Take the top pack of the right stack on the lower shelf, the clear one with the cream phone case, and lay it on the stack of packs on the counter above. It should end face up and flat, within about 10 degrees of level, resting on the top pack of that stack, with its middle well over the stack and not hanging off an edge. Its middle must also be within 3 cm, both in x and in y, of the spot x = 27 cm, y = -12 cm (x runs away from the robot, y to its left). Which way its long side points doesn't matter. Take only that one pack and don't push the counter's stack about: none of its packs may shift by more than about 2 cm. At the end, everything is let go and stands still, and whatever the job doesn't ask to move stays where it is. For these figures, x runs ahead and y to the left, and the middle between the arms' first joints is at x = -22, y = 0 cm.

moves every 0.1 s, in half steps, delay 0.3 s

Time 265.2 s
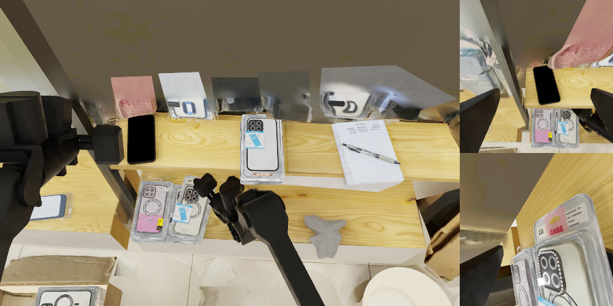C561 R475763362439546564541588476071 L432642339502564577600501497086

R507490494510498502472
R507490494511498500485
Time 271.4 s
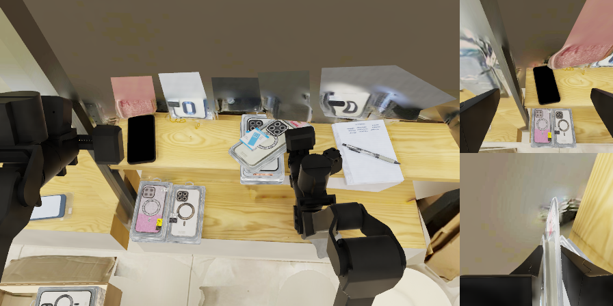C561 R538691366496522597517596479016 L432642339502564577600501497086

R500500500500498500530
R500500500500500500519
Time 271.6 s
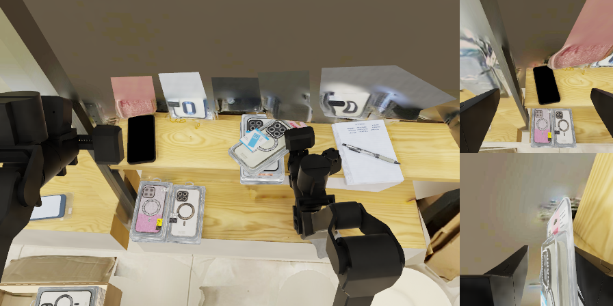C561 R538691366496522597517596479047 L432642339502564577600501497086

hold
hold
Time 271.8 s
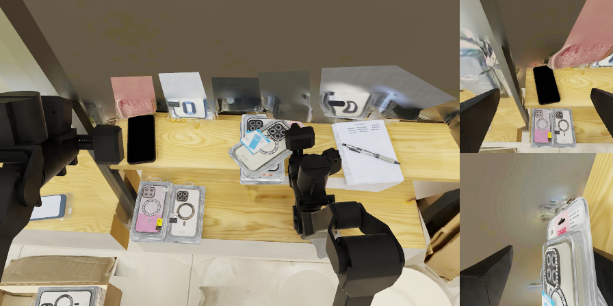C561 R538691366496522597516596479076 L432642339502564577600501497086

hold
hold
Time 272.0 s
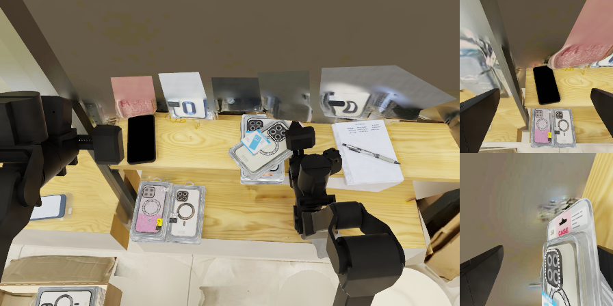C561 R538691366496522597516596479086 L432642339502564577600501497086

R500510500
R500518500
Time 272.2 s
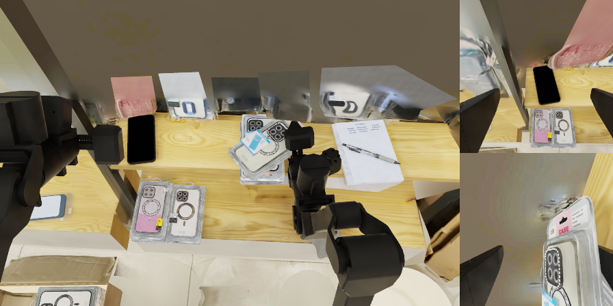C561 R538691366496522597516596479086 L432642339502564577600501497086

R501514487
R501508475
R502504468
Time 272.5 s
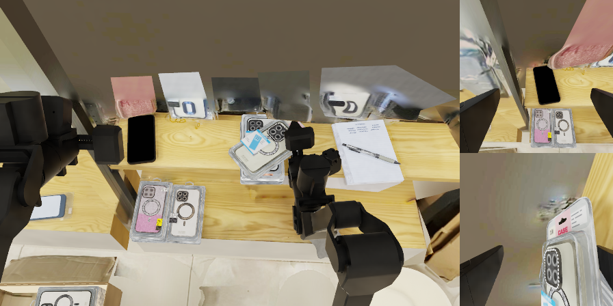C561 R538692366496522597516596479086 L432642339502564577600501497086

R499500474
R500480455
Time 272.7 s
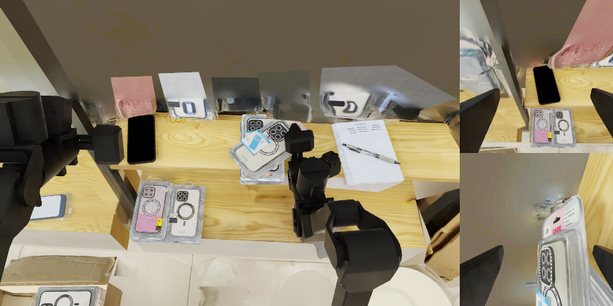C561 R538693365496522597516596479086 L432642339502564577600501497086

R501458436
R502444428
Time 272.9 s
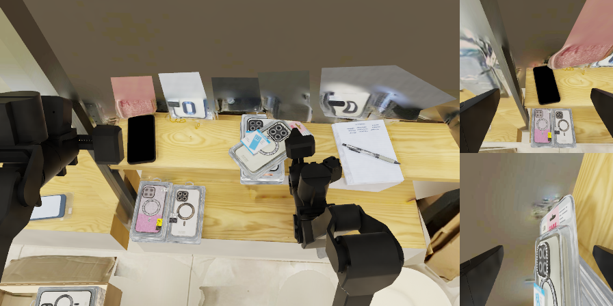C561 R538693361496522597516596479086 L432642339502564577600501497086

R503436432
R500462461
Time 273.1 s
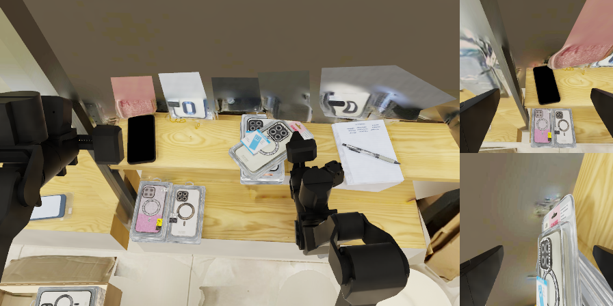C561 R538690357496522597516596479086 L432642339502564577600501497086

R501490487
hold
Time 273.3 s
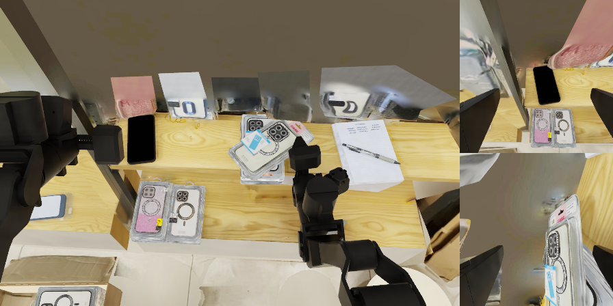C561 R539682349496522598517596479086 L432642339502564577600501497086

hold
hold
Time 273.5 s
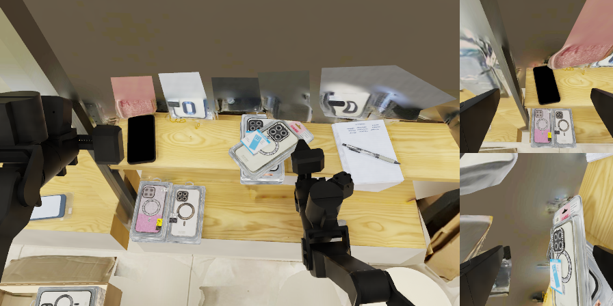C561 R538680347496522597517596479086 L432642339502564577600501497086

hold
hold
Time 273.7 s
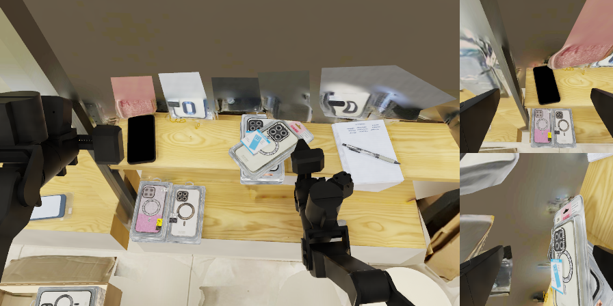C561 R538680347496522597517596479086 L432642339502564577600501497086

hold
hold
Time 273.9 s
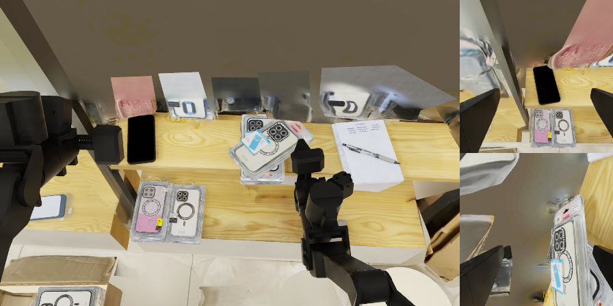C561 R538680347496522597517596479086 L432642339502564577600501497086

hold
hold
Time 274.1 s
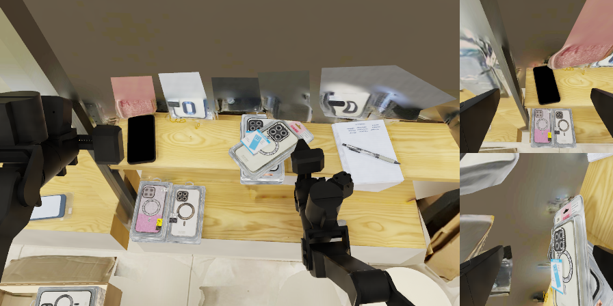C561 R538680347496522597517596479086 L432642339502564577600501497086

hold
hold
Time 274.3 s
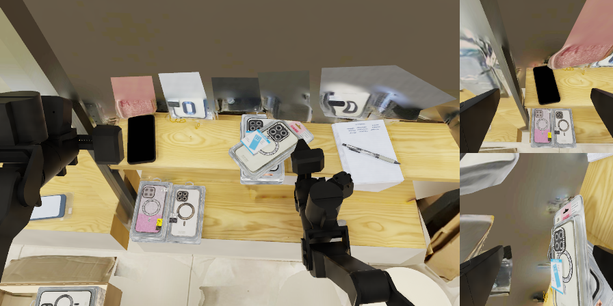C561 R538680347496522597517596479086 L432642339502564577600501497086

hold
hold
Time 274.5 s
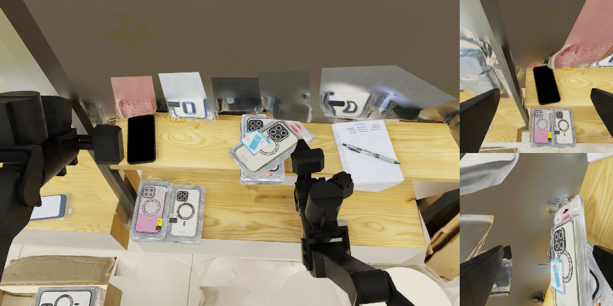C561 R538680347496522597517596479086 L432642339502564577600501497086

done
